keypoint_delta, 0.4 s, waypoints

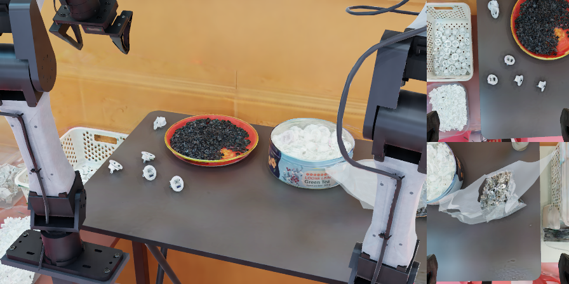R 361 338 761, 14 90 41, 96 -1 -29, 98. L -216 342 943, 16 90 41, 95 -2 -31, 98. Camera 648, 0 51 86, 100 0 0

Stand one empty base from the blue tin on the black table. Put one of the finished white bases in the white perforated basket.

R476526525511500496489501503 L498544502488501505514501496
